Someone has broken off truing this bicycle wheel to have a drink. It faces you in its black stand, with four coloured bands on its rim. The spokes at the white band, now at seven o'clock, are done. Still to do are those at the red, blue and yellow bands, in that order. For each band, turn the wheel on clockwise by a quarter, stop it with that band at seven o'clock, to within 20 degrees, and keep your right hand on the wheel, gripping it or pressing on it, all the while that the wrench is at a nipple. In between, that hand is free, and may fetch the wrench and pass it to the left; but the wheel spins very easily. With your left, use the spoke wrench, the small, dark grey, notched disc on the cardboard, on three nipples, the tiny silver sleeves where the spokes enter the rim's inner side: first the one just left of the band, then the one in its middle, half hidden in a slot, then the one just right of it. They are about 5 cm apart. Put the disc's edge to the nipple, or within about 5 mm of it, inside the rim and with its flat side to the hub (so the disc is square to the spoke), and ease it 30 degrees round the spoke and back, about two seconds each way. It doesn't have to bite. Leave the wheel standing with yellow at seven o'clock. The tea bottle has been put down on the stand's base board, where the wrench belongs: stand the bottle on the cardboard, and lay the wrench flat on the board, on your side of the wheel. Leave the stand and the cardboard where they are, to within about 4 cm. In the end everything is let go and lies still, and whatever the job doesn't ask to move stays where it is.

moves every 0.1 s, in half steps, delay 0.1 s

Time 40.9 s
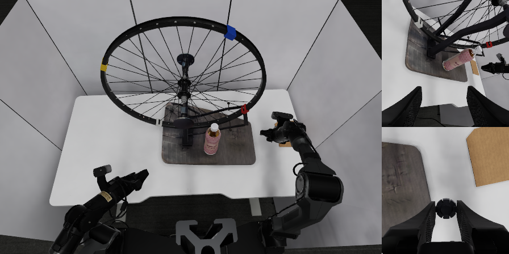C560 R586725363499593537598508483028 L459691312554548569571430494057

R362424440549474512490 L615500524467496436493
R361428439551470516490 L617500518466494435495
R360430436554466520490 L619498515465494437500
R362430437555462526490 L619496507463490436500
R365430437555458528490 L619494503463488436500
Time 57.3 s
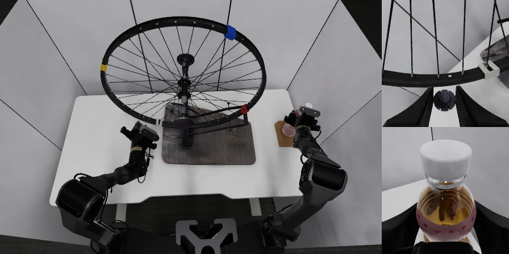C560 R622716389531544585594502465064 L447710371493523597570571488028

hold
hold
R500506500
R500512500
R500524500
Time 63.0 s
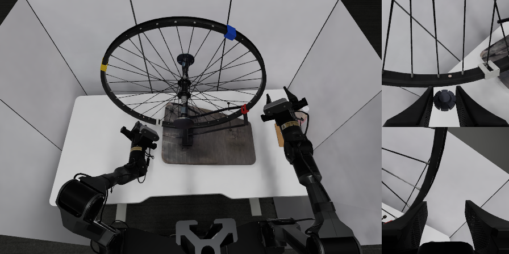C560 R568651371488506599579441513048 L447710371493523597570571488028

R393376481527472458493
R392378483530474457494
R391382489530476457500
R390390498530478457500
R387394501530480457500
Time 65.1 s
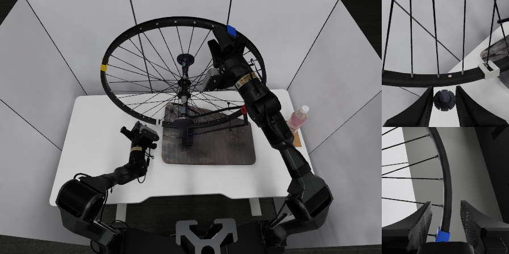C560 R514599372450478584521403487039 L447710371493523597570571488028

hold
hold
R495496508
R489494514503498499500
R477490528
R468488539504498498500
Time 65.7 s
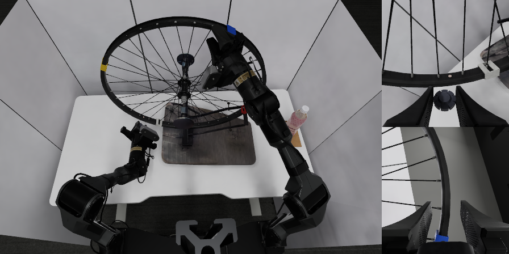C560 R512598373450477583521403486039 L447710371493523597570571488028

R468488539
R471492538
R480494528
R488496519
R495498508498498499495
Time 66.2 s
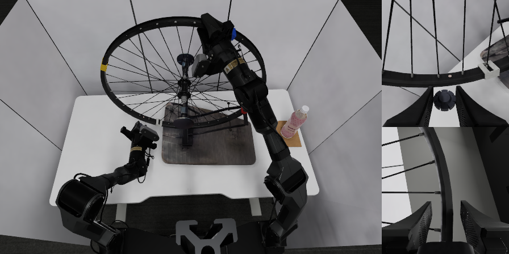C560 R506596381449476583521403485039 L447710371493523597570571488028

R498498503500498500495
R500500500500498500491
R502500501501500498491
R503500502501500498491
R503500502500500500491
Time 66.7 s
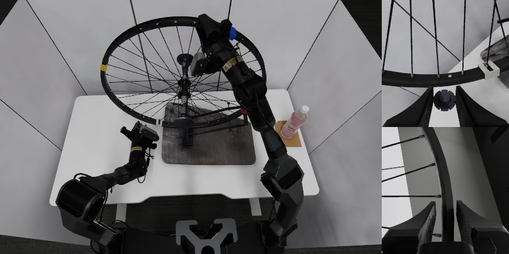C560 R505595382448477582520403485025 L447710371493523597570571488028

R503500502500500500491
R502498501500500500491
R502500501500500500492
R500500500500500500493
R500500500500500500495
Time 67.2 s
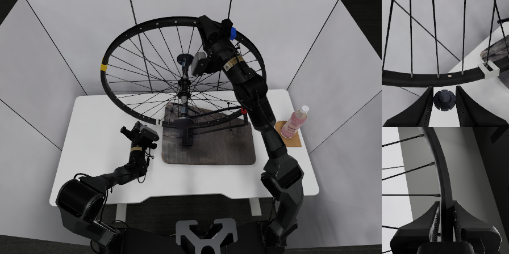C560 R506595382448477582521403486015 L447710371493523597570571488028

R500500500500500500495
R506502502498500503505
R513502501497500505500
R534508503493500515500
R550512504490500522500
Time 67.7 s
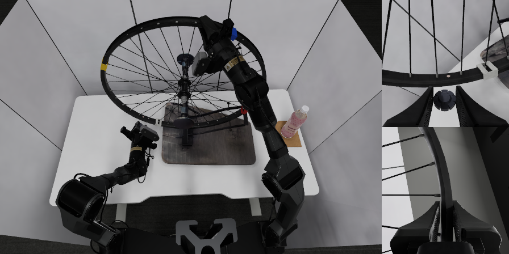C560 R508596382449477583523404487015 L447710371493523597570571488028

R572524503487502532500
R586532503487502539500
R600546503486504548500
R607558504485504552500
R608570505486506555500
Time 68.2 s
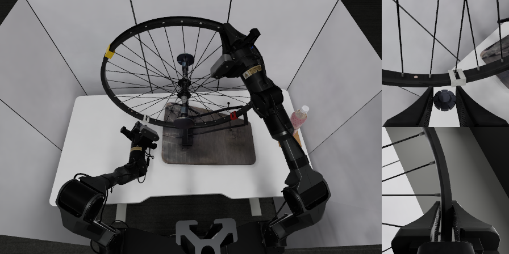C560 R526603382458472586549413495014 L447710371493523597570571488028

R604576505489506555500
R597586508488506556500
R590592508488506556500
R583602508485504557500
R577610509485504557500
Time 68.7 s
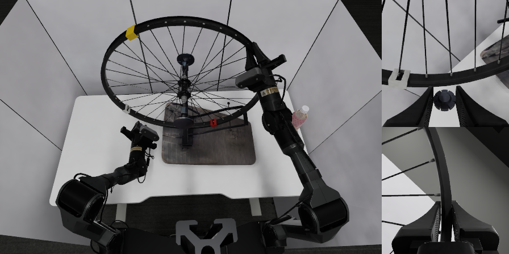C560 R545617382474467591575433497013 L447710371493523597570571488028

R567618510484502559500
R560622510484502559500
R548630510482500557500
R541636510480498556500
R528638511480496556500
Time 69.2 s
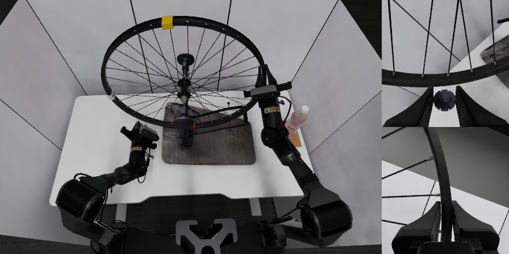C560 R558640383490469594594467499013 L447710371493523597570571488028

R519640512482496557500
R507640512481494559505
R500642512481494559500
R489634510480492556500
R480626509483492553500
